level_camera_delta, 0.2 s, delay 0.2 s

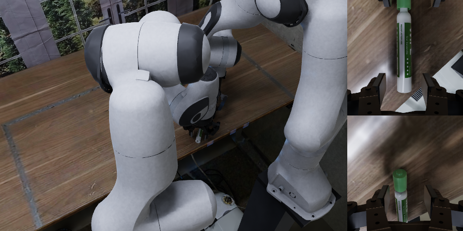R 120 982 832, -12 88 -46, 97 0 -24, 40. L 89 982 738, 1 100 10, 97 2 -24, 40. Camera 1019, 0 77 64, 100 0 0

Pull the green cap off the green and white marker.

R492512508501499500500 L501512505498500498500
